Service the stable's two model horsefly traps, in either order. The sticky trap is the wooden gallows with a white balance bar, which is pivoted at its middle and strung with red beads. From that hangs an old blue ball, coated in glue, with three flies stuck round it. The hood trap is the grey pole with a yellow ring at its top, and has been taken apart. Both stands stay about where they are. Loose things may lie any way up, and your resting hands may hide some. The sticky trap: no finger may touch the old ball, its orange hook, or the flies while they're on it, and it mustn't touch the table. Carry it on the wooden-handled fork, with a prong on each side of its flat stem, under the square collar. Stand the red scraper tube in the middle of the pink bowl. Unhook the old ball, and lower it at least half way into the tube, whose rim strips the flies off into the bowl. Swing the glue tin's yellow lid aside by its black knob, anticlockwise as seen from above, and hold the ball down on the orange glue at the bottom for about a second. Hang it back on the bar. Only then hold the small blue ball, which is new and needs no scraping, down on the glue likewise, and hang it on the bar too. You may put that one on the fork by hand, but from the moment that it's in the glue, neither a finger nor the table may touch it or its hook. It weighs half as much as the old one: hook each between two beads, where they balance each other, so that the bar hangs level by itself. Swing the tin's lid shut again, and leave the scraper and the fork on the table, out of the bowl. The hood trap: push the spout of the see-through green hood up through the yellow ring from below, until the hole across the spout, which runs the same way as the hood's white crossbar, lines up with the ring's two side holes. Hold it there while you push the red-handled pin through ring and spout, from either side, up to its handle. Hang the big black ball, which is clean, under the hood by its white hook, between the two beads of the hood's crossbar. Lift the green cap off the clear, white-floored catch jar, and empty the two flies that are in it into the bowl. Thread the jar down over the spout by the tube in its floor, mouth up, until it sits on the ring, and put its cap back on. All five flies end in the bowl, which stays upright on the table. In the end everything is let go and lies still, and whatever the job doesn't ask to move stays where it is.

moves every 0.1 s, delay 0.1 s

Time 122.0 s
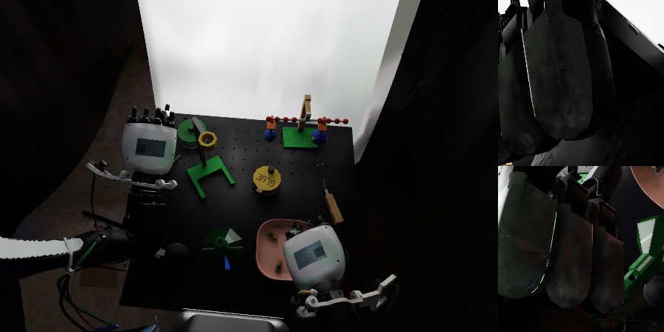C560 R530658295479594528528534410063 L454644355516561577511421560049

R481498508506491493500 L498515495491491485500
R481498507506490493500 L499515494492491485500
R480498507507490494500 L498515494492490485500
R481498507507491493500 L498516494491490485495
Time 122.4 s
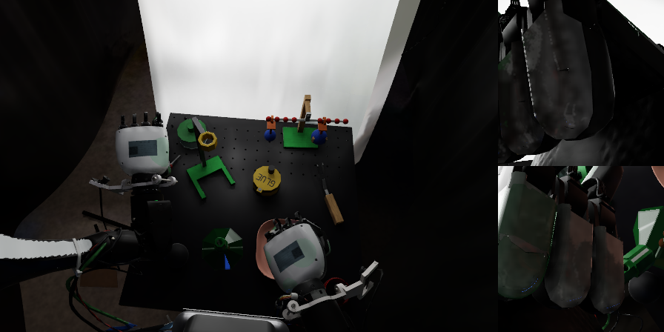C560 R524656298486592536543538418063 L451651353518567572485430570049

R481499507506491492500 L499515494492490485495
R476498507507489491500 L498514494492490485495
R473496509509487490500 L498515494492490485500
R471497508510487489494 L497514495492489485500
